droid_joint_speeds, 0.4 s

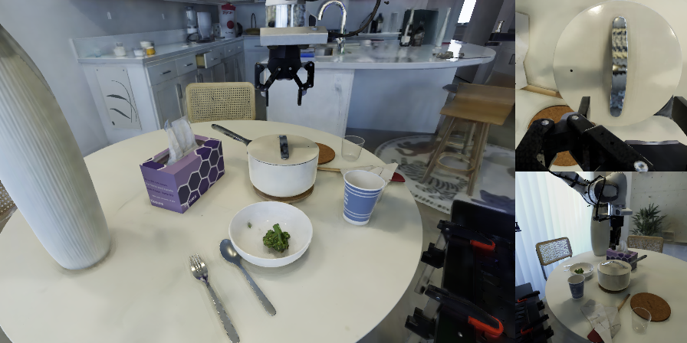R joints -4 18 -4 -102 1 120 46, 630 -83 249, -1 0 -100, 82 57 0, 76. Camera 300 504 435, 50 -71 -50, -82 -57 -2

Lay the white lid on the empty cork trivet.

[0.00, 0.11, 0.00, -0.13, 0.01, 0.23, 0.03, 0.36]
